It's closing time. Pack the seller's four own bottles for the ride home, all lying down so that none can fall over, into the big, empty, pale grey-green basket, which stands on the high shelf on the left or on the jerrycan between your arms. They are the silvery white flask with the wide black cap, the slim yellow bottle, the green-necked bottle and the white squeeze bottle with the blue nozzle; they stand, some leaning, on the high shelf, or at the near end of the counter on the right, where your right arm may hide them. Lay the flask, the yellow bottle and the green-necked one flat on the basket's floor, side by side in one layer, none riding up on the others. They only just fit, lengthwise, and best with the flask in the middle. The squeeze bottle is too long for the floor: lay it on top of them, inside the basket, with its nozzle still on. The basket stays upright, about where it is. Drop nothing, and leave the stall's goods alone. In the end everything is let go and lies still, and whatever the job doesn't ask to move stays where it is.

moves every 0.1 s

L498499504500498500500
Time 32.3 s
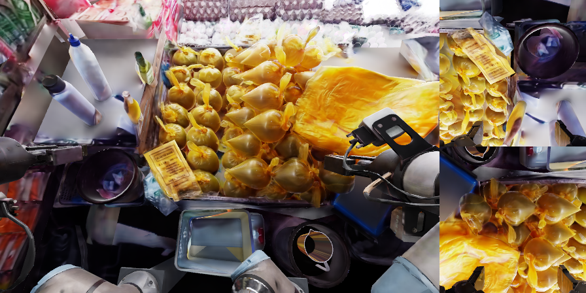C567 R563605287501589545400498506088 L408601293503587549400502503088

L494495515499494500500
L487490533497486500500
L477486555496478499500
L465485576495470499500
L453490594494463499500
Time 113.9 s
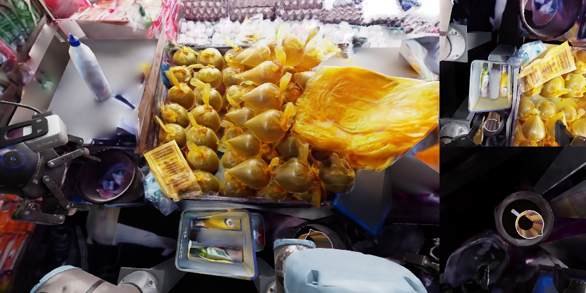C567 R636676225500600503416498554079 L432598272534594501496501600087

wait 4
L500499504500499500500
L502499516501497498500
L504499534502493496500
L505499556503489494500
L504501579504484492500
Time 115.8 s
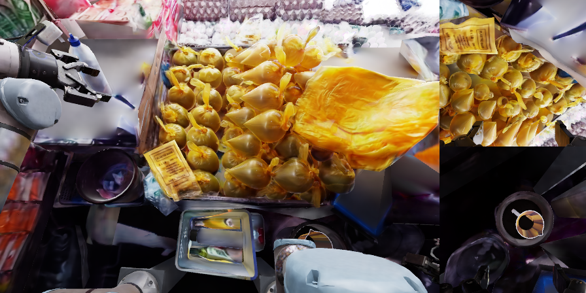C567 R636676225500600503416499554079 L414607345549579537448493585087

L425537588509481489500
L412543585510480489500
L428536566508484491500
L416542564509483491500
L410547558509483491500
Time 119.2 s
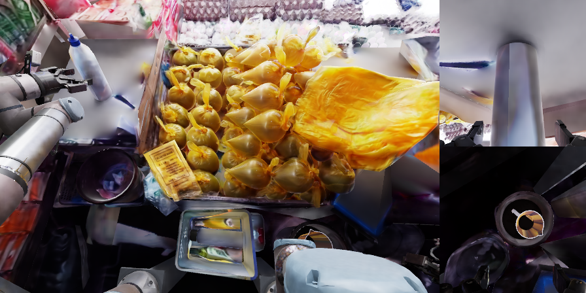C567 R636676225500600503416499554079 L360648391537557573413492549087

L510515517
L510515517
L510516517
L510516518
L508512514
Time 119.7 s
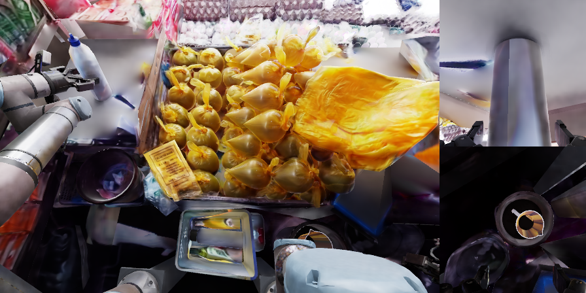C567 R636676225500600503416499554079 L362652396536557574413492549087

L507510512
L506508510
L504506507
L503504505
L502503503500500500460
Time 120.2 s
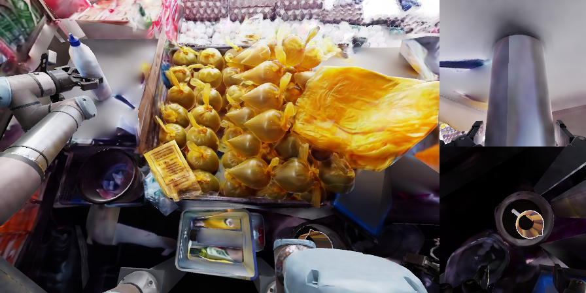C567 R636676225500600503416499554079 L363655399536557574413492549087

L502502502500500500460
L502501502500500500460
hold
L501494500500501500460
L500488500500501500460
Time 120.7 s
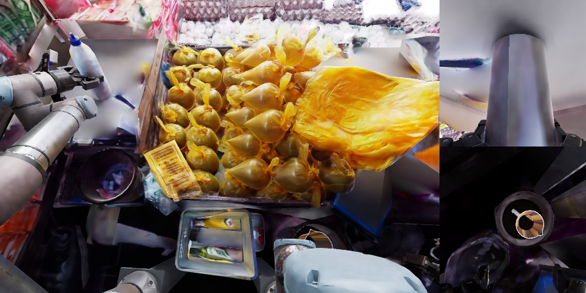C567 R636676225500600503416499554079 L364655399537557574413492549077

L500482499500500500460
L500477499
L499472499
L499471499
L499471499
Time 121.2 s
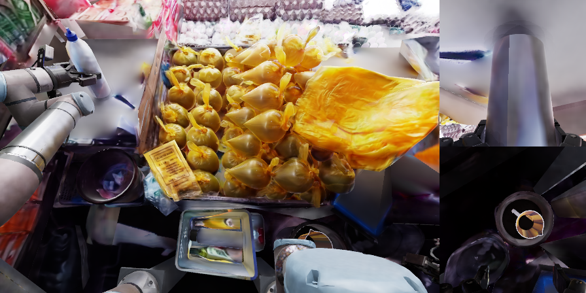C567 R636676225500600503416499554079 L364650399537557573413492549077

L499470499
L500475499
L500481499
L500487499
L500491499
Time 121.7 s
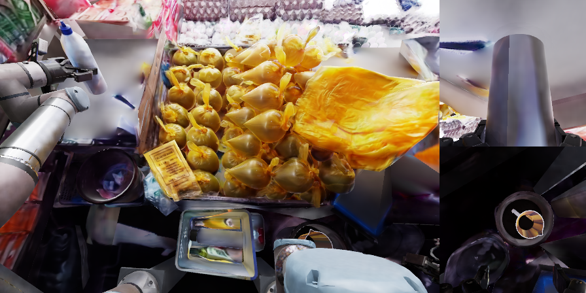C567 R636676225500600503416499554079 L364644399537557573413492549077

L499493499
L499495499
L499496500
hold
hold
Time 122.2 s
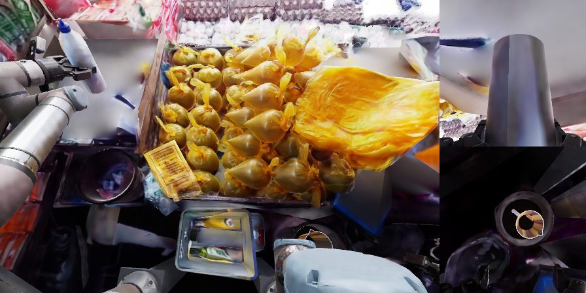C567 R636676225500600503416499554079 L364643399536557574413492549077

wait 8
L509500498499502500490
L532494491499506502490
L567486480498513503490
L608477461497521505490
L596478465498518504490
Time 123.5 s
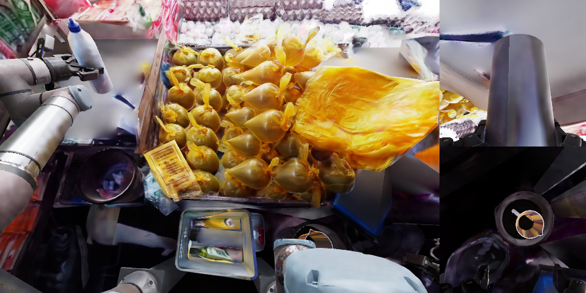C567 R636676225500600503416499554079 L377640396542559569418491557077

L624475444498525506490
L594481455498519505490
L624478428498526506490
L595484441498521505490
L624483409498529506490
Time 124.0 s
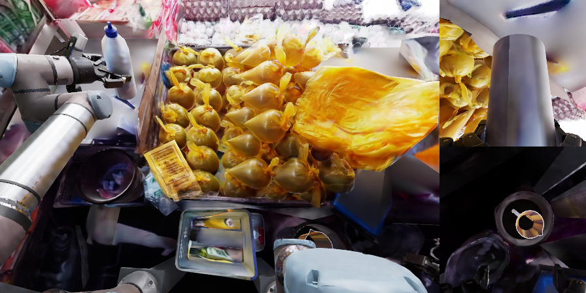C567 R636676225500600503416499554079 L411634380553563557435488575077

L595488426499523505490
L619489389499532507490
L590493411499525505490
L607497372499534507490
L579499398499526505490
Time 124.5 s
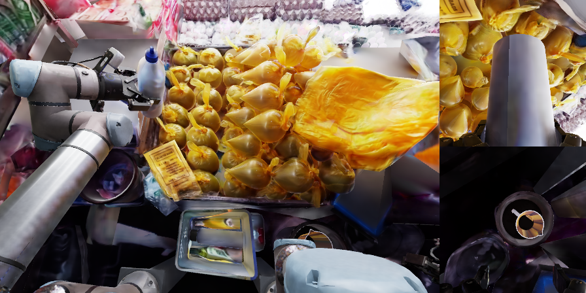C567 R636676225500600503416499554079 L443631353563567539460486590077

L590506359499535506490
L565507389500527505490
L569516353500536506490
L549515386500528504490
L547525354500535505490
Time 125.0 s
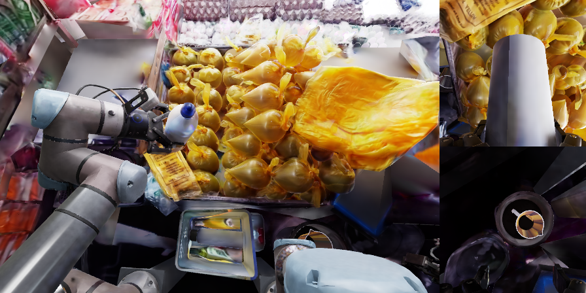C567 R636676225500600503416499554079 L466633315568571517492484598077

L532521388500527504490
L527532361500534504490
L516527395500526503490
L509538374500532504490
L499547365501535504490
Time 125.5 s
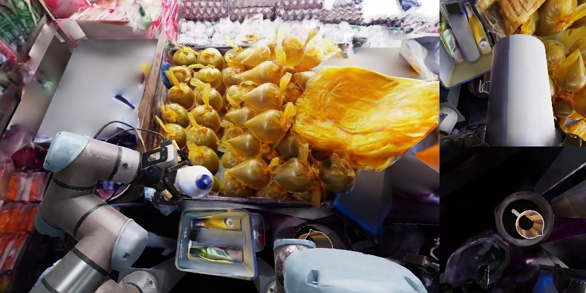C567 R636676225500600503416499554079 L475641279567574495524485596077

L497540390501529503490
L489546389501530503490
L483547399500529502490
L481546410500527502490
L482538429500521502490
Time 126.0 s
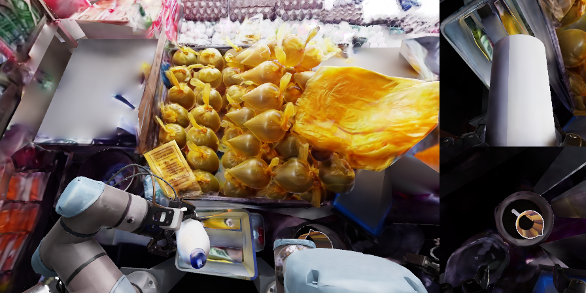C567 R636676225500600503416499554079 L473654246560576476553485584077

L486527453500514501490
L491517472500508501490
L495509485500505500490
L497505492
L498503496
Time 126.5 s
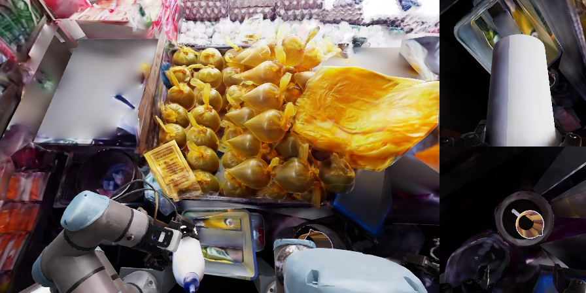C567 R636676225500600503416499554079 L471659237557576470561485578077

L499502498
L499501499
hold
hold
hold
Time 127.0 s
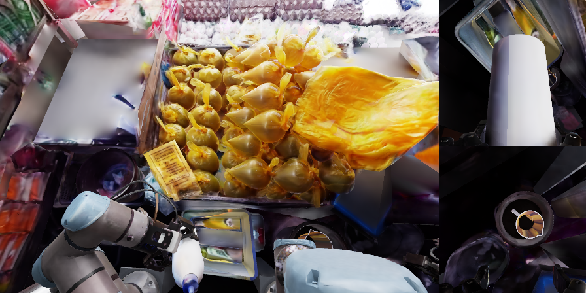C567 R636676225500600503416499554079 L470660236557576470561485578077

hold
L501503501499499502490
L504513502499499507490
L508529504497499514490
L513548506497499522490
L517566508498498530490
L519583508500498537490
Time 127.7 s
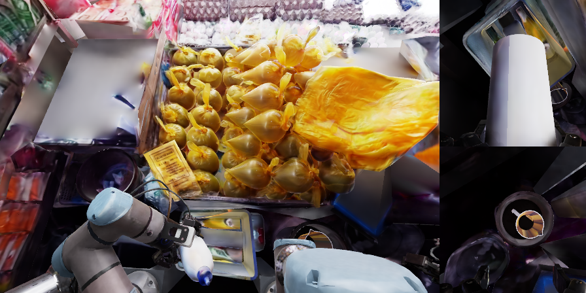C567 R636676225500600503416499554079 L473671237544584467562498579077

L519596507505498543490
L517605505510498546490
L515609505517499547490
L512608504523500545490
L510603505528502541490
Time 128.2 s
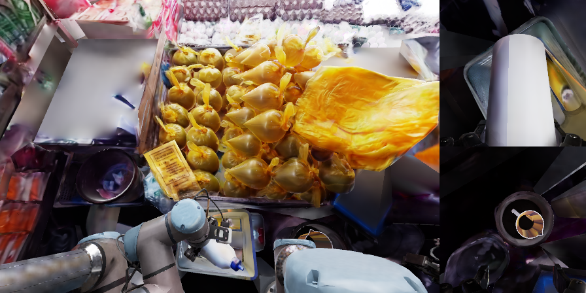C567 R636676225500600503416499554079 L477702239500597477556519581077

L508594506532503536490
L506583507533505529490
L506570507532506523490
L505555507528506516490
L505539506521505511490
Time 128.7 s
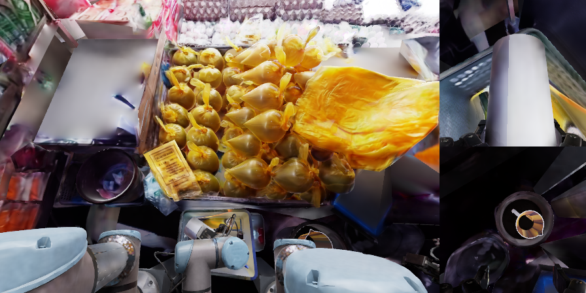C567 R636676225500600503416499554079 L478726241469595508554511583077

L504525504514504506490
L503514502508502503490
L502507501504501501490
L502503500
L502501500
